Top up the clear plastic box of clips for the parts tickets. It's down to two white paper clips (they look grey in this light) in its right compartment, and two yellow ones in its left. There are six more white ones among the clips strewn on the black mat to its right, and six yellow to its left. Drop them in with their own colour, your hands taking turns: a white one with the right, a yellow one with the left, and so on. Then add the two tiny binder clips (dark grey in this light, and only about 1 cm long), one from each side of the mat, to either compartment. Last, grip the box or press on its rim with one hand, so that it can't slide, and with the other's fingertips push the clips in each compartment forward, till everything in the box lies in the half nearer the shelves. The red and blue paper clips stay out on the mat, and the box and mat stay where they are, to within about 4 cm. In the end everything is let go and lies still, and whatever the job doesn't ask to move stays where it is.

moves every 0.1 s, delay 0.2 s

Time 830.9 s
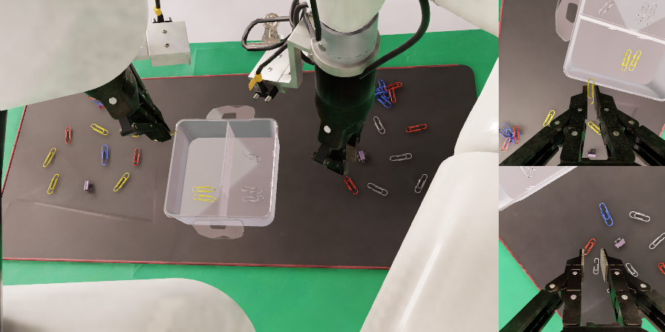C563 R496705344496600500551502586019e539584314 L437696358521598497520492402007e380583326

R521510492500501497500 L515499500501501498494
R514509495500500498500 L516500499500503498494
R508509497 L516501500500503498494
R505508498500500499500 L515502499500502498494
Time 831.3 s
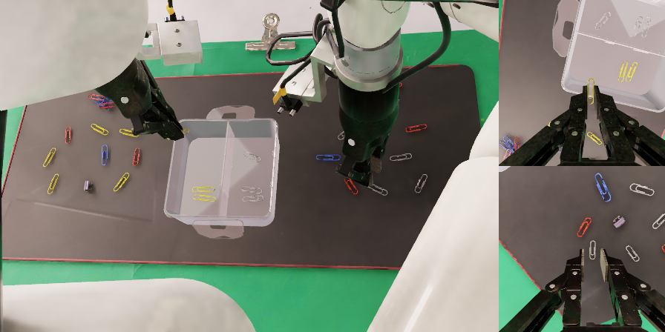C563 R504708341500600500552500585019e542586312 L441696358523597497517493402007e382584327

R505505500 L511501499
R502502500 L508502500501501498494
L508503501
L507504500500502499494
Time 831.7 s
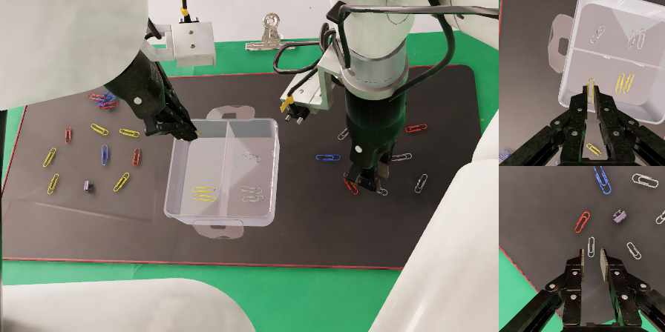C563 R505711341501600500552500585019e543587312 L446697358525597496514492401007e384585327

L505503501
L505503500500501499494
L504504500501502499494
L502503500
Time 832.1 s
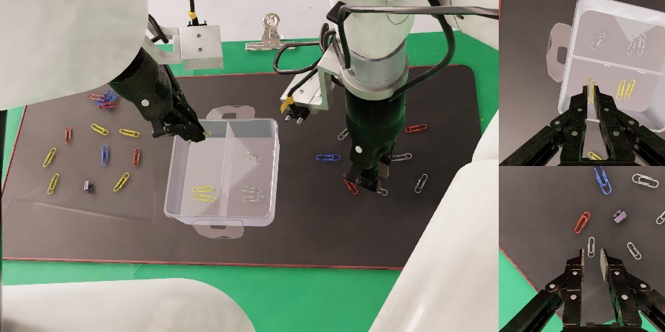C563 R505711341501600500552500586019e543587312 L448698358526596496513492401007e385586327

L500501500
hold
hold
hold
